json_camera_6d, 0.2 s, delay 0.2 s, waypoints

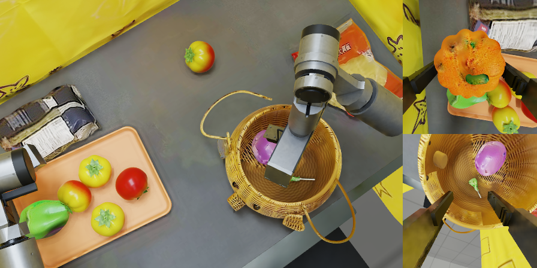R 167 51 965, 6 36 93, 47 -83 29, 49. L -376 86 1007, -16 5 99, 82 -55 16, 73. Camera 1116, 0 -25 -97
{"right": {"position": [0.167, 0.051, 0.965], "rotation": [-0.882, -0.420, 0.214, 0.468, -0.833, 0.294], "gripper": 0.049}, "left": {"position": [-0.376, 0.086, 1.007], "rotation": [-0.551, -0.833, -0.046, 0.820, -0.550, 0.158], "gripper": 0.073}}

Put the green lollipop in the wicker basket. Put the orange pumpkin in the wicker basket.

{"right": {"position": [0.244, -0.125, 0.997], "rotation": [-0.393, -0.898, 0.200, 0.918, -0.368, 0.150], "gripper": 0.050}, "left": {"position": [-0.376, 0.087, 1.007], "rotation": [-0.545, -0.837, -0.045, 0.824, -0.545, 0.156], "gripper": 0.051}}
